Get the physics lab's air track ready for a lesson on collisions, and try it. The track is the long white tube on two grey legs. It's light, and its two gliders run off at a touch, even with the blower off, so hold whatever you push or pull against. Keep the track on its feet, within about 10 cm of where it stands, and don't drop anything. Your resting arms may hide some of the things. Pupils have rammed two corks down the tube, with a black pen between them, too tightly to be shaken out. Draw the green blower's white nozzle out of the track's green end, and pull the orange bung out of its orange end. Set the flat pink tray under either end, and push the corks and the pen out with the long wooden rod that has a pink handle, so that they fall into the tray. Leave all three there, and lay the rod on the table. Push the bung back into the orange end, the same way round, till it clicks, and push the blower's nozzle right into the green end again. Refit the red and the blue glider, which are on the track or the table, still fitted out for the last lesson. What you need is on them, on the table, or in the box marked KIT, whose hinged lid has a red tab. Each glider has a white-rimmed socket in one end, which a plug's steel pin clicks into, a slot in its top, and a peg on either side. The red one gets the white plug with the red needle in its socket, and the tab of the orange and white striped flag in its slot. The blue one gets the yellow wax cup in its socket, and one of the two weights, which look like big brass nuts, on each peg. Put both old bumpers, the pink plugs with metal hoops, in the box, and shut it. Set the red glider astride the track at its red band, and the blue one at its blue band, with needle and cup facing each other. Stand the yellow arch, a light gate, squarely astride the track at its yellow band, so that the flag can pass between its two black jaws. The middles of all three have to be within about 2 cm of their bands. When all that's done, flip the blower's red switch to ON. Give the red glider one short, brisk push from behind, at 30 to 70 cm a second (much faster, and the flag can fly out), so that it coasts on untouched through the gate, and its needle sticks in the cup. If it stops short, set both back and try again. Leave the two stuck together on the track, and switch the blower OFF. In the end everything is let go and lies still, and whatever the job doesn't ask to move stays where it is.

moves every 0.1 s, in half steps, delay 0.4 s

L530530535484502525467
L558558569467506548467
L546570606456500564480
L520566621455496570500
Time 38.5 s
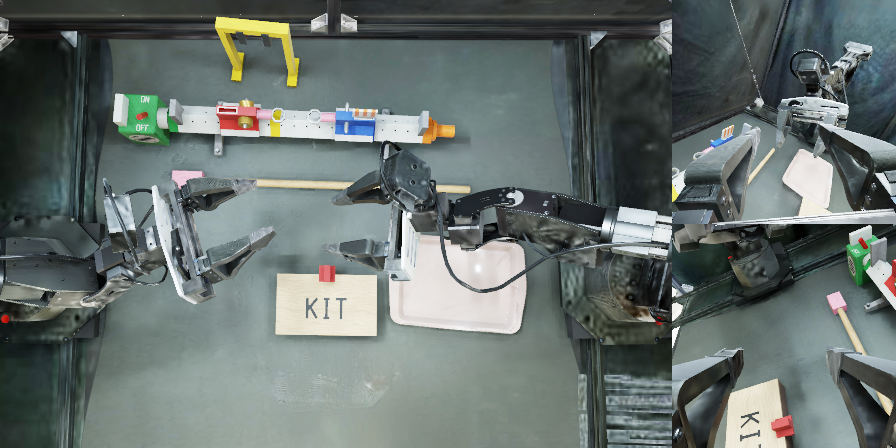C584 R500674268408539500485465407060 L483656273591487540534464413060

L476556620457490569500
L443550619457484569500
R484486548525510493486 L410534612460478563500
R466474597551520488486 L388524607464476561500
R461472620565522476492 L370508587463472554500
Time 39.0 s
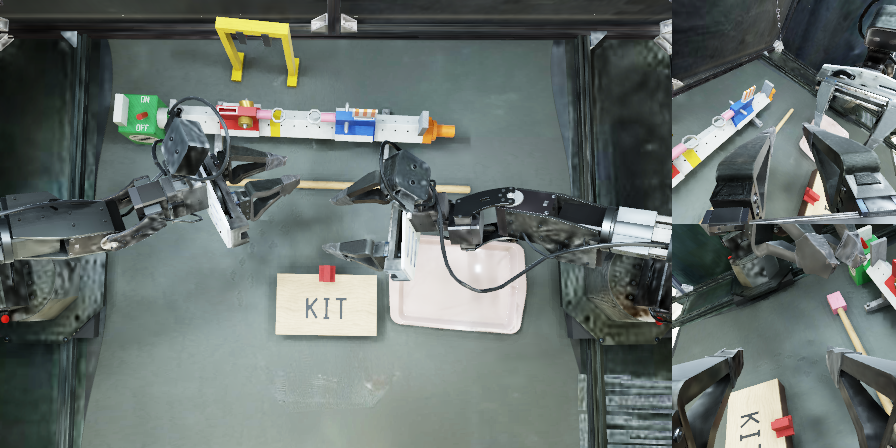C584 R500674268408539500485465407060 L489671289587535536549457424028

R467480614559522472500 L362496576463468551500
R478484580539512475500 L411488545478478530500
R488504560531502461500 L406482535479478529500
R493522556527498446500 L388476531474474532500
R496538538521488436500 L356468530469464539500
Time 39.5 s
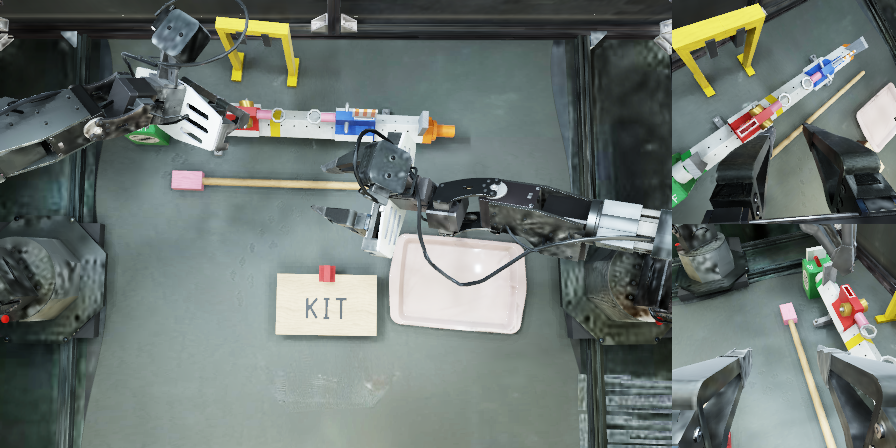C584 R496674283414547521474496403046 L467681310552581528579467449028

R502546519513478435500 L346462523468458540500
R501540492505466441500 L347450504466458538500
R500536474497458444500 L350444495467458536500
R500528457489450453500 L402458494480472523500
R500522444484444459500 L457474500493486508500
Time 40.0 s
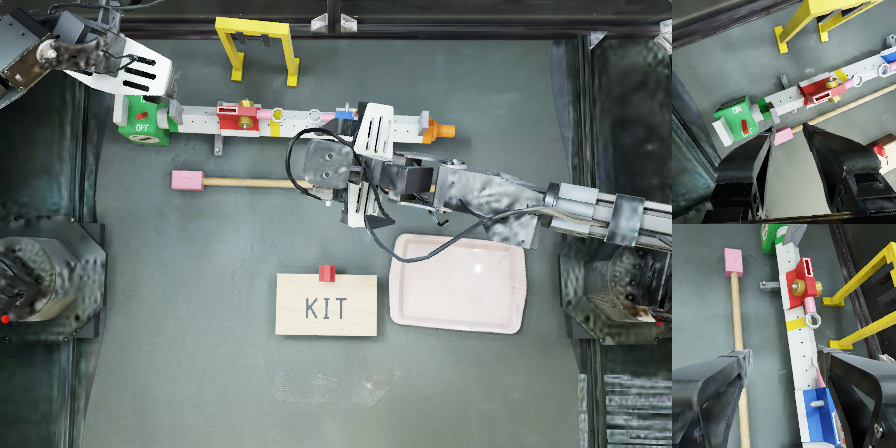C584 R496681294436570532488532406046 L440679316521597515595483473028

R496510435480438467500 L494484502
R494502429478436474500 L501488504
R492496428472432484500 L502488506
R493492422470430488500 L502488506
R494486424468432494500 L501490504
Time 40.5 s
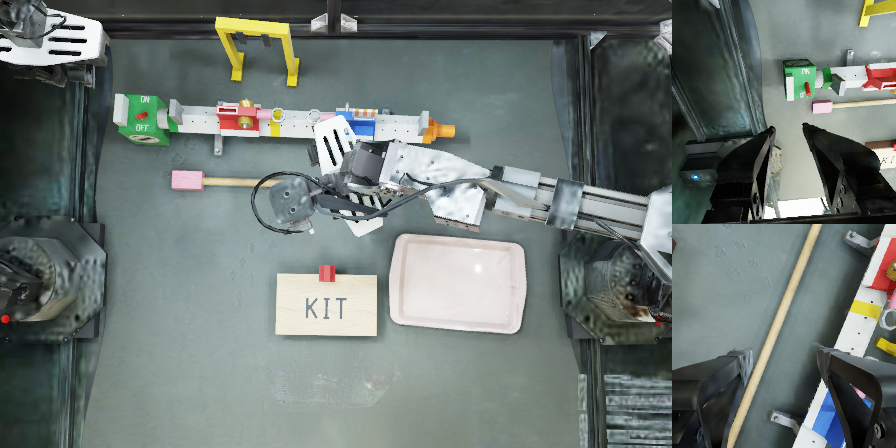C584 R498693285463593508540524411046 L418673315500600499600500496028

R493484425464432500500 L500494503
R494478429462432506500
R496476432462432509500
R498474436461436515500
R500476442458436517500
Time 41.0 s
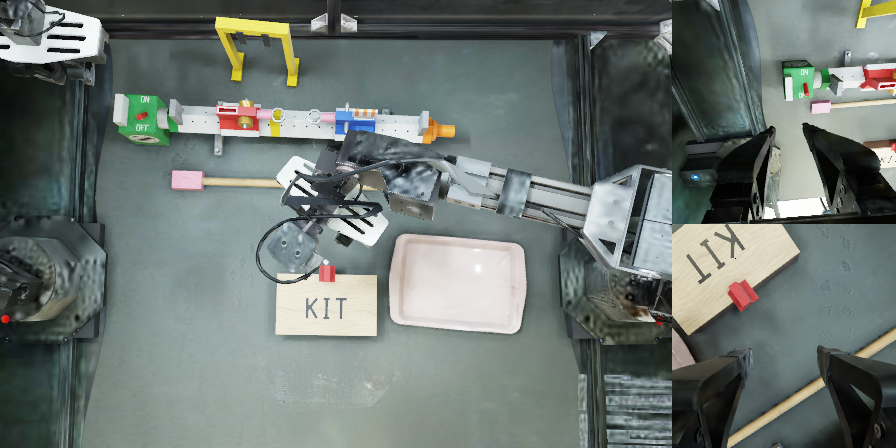C584 R498696268483594472584499445046 L418672316501600499600499496028

R498476464471460512500
R496476488486486508500
R496476501496498505500
R494478502499500506500
R495480504
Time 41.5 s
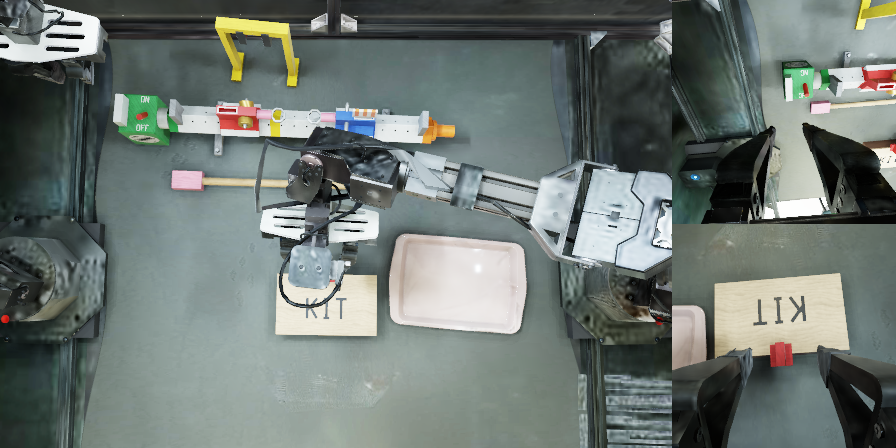C584 R499696253501580441600495495046 L418672316501600500600499496028

R495480504
R495480504
R498484504
R498488501
R497488500
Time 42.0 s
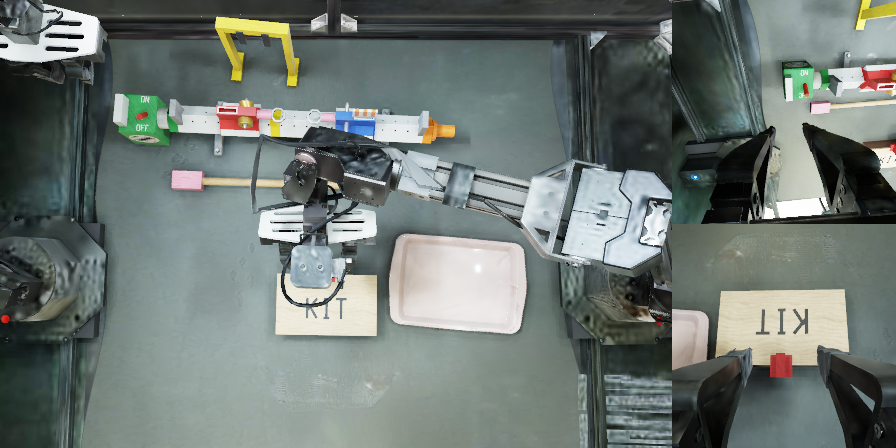C584 R498695252502578438600496499046 L418672316501600500600499496028

R499490498
R500496500
hold
hold
hold
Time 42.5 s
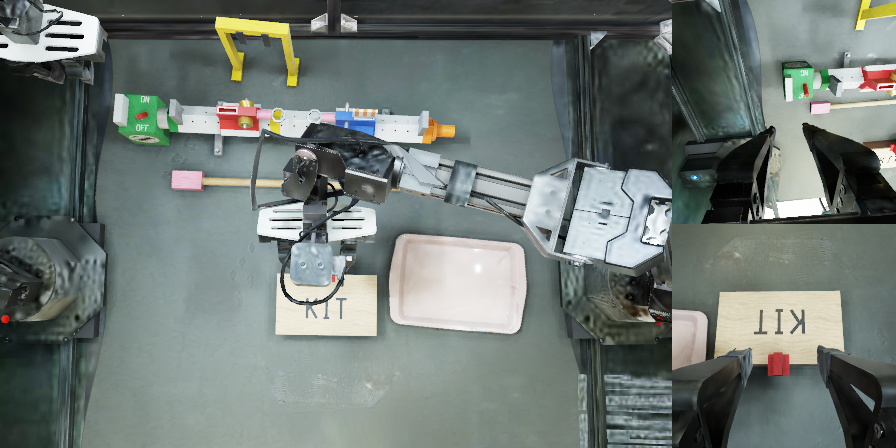C584 R498693252501578438600498499046 L418672316501600500600499496028

hold
R503530500 L506552501
R507562500 L512604503
R512584499 L512634499497500502500
R518594497 L511634494
R516574498498502494500 L507588490
R512548499498502494500 L504544489
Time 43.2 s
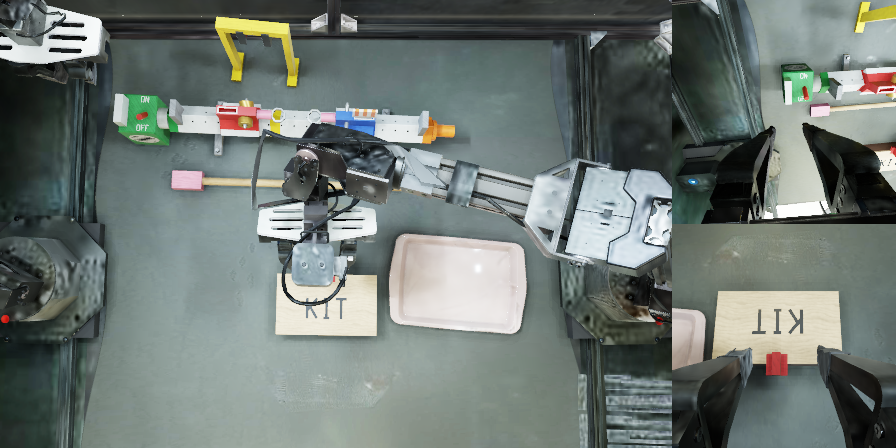C584 R498694252500578438600500499046 L418676317502600501600498496028

R509526498498502494500 L501518489
R509522498498500494500 L501512489
R507522500498500494500 L501512489
R509522498497500492500 L501512489
R507516500 L501508492
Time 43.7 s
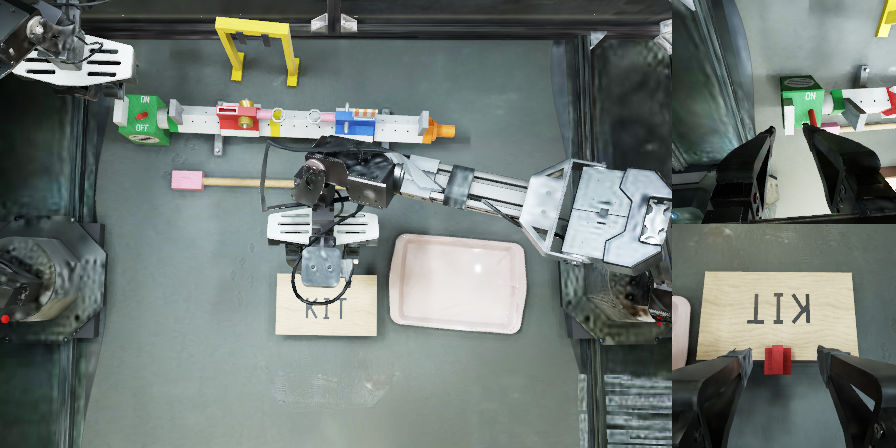C584 R499705252498579438600501499046 L420693318502600501600498497028

R506508501 L501506494
R502504499
hold
hold
hold
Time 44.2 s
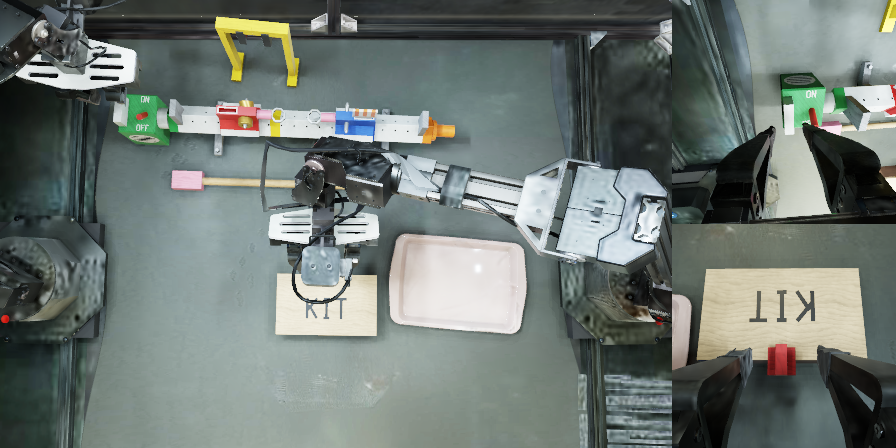C584 R500707252500578437600499498046 L420695316501600500600499497028

hold
R509512508 L501518502
R518528517 L503536500501498502500
R513538517 L503548500
R507540512 L503546500
R504528505 L500530503
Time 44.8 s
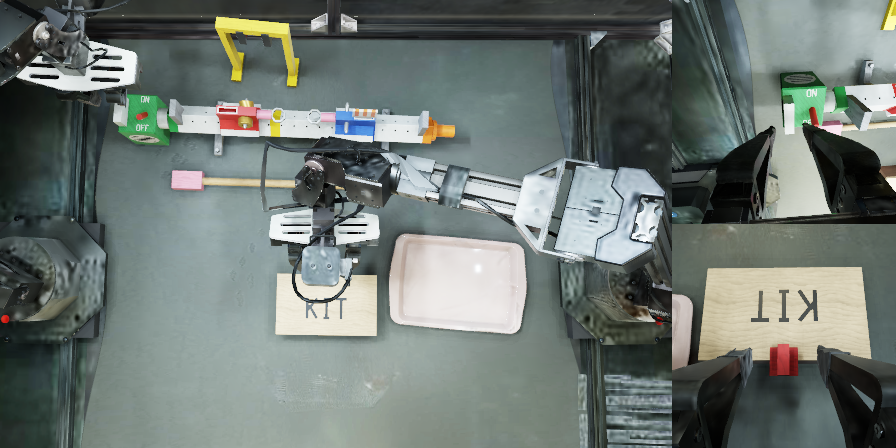C584 R500708252501578437600498499046 L420695316501600499600499496028

R502514499 L500514500
R500506500
hold
L498500501500500500472
L501500502500500500472
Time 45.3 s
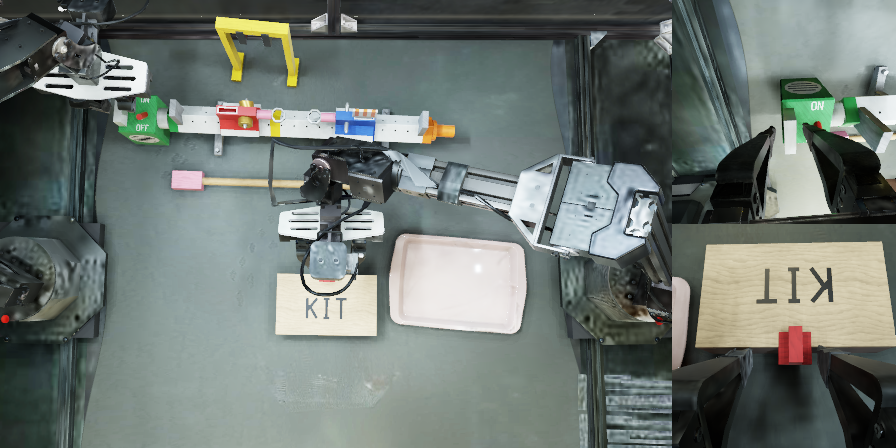C584 R502714254500578437600498498046 L420703316500600500600500497028

L500500500500500500486
L500500503500500500488
L498500501500500500488
L500500503502500499488
hold
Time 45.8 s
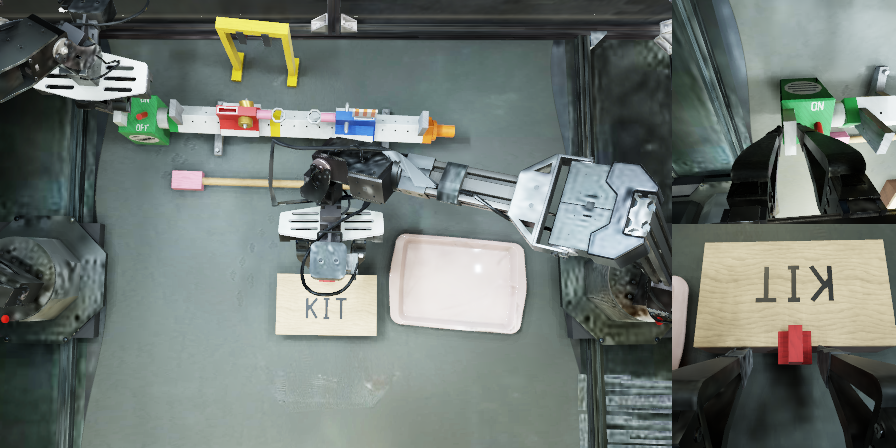C584 R502715254500578437600498498046 L420704316500600500600500497012

hold
R501500502503500500460
R500498500503500500460
R500498500502498499475
R502498499500498500483
R501496502500500500483
R500496500500500500483
hold
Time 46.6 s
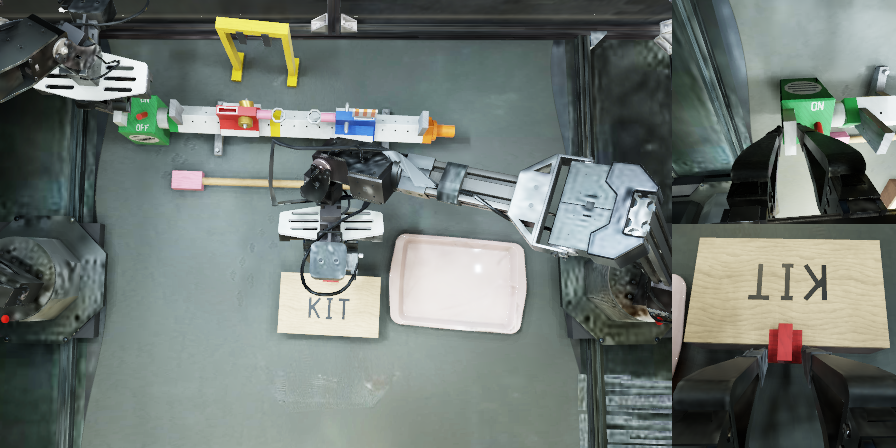C584 R502715254500578437600499498024 L420704316500600500600500497012

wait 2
R498496501
hold
R499484498517500499490 L493498500
R496472495533500500490 L486498501
R494460492543500500490 L471496502
R491458492546500500490 L461496502
R493460488546498500490 L453486501
R492460486547498502490 L453474498
R492458486547498502490 L468476452
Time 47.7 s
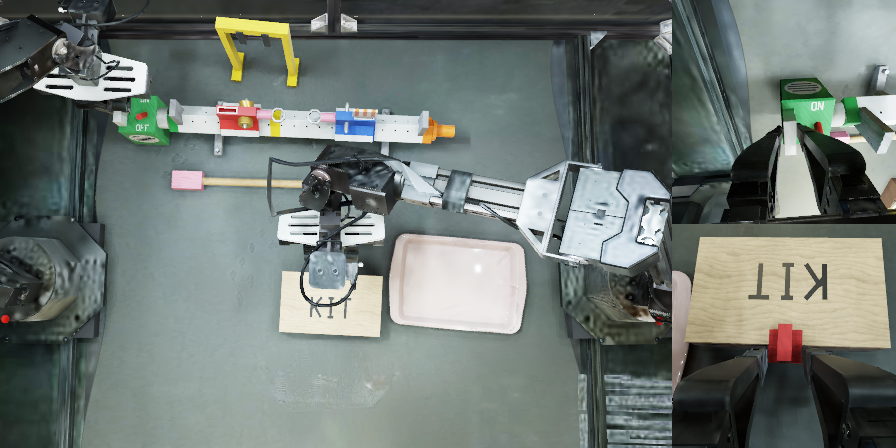C584 R503713254502585447600497498024 L420704316500600500600500497012

R491460482545496503490 L485482405
R491460479545496503490 L497490381
R492460476547496502490 L499494374
R491470485530496502490 L497508417
R493482490514496502490 L497520457
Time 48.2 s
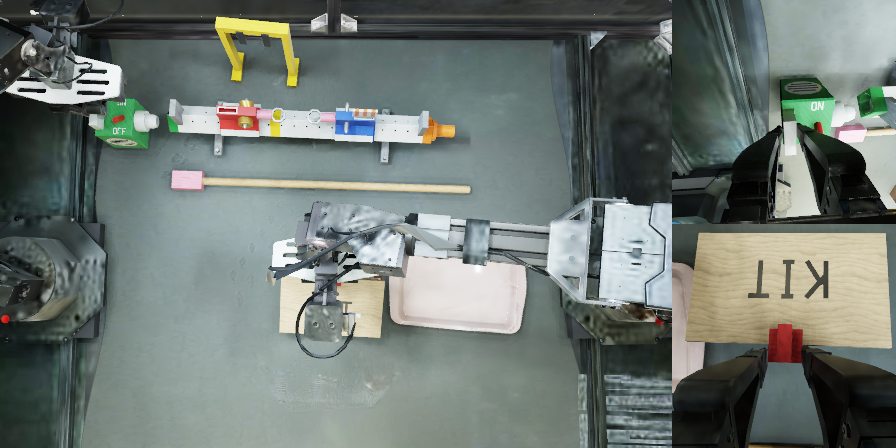C584 R503705252505598479600494497024 L412702312500600500600500498012

R489488496504498505523 L497518487
R490490497501498504523 L499508496
R491492495499498506517
R490492497
R489494496
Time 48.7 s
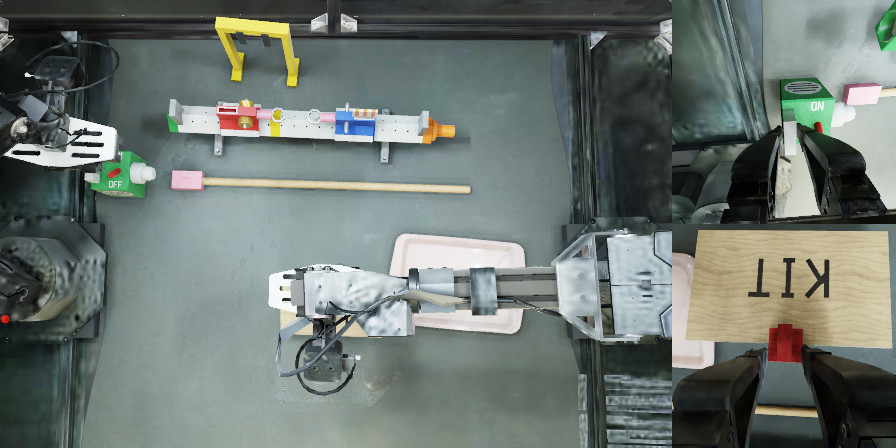C584 R503701249507600503600494497026 L411703293500600500600500497012

R495494496
R495494496
R501474514461504505500
R507458532420508508500
R506464544435512507500
